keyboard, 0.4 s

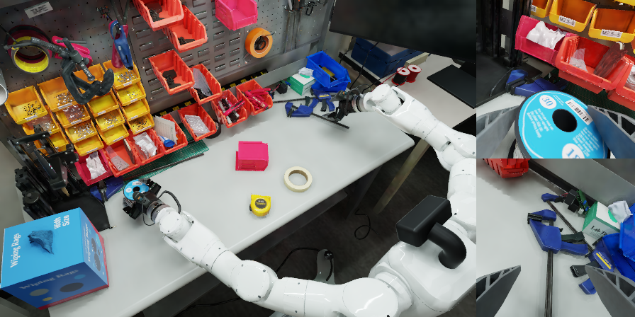R 422 1022 1080, -52 67 54, 47 -31 83, 80. L -381 1052 659, -68 28 67, 60 -31 74, 81. Camera 1125, 1 79 61, 100 -1 0

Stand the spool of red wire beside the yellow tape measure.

L> d30 w6
